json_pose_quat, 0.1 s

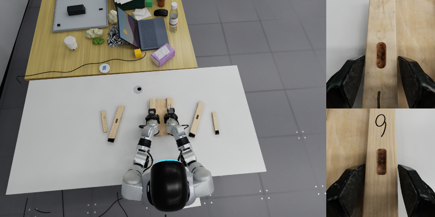R 404 -43 34, 69 -2 -72, -2 -100 0, 42. L 405 60 34, 69 -1 -72, -1 -100 0, 41. Camera -15 14 1132, 39 -1 -92, -5 -100 -1
{"right": {"position": [0.404, -0.043, 0.034], "rotation": [0.004, 0.928, -0.011, 0.372], "gripper": 0.042}, "left": {"position": [0.405, 0.060, 0.034], "rotation": [0.002, 0.929, -0.003, 0.371], "gripper": 0.041}}

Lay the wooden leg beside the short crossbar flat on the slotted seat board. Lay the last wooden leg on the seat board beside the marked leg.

{"right": {"position": [0.404, -0.045, 0.057], "rotation": [0.010, 0.928, -0.009, 0.373], "gripper": 0.040}, "left": {"position": [0.405, 0.061, 0.056], "rotation": [-0.002, 0.928, -0.003, 0.372], "gripper": 0.040}}
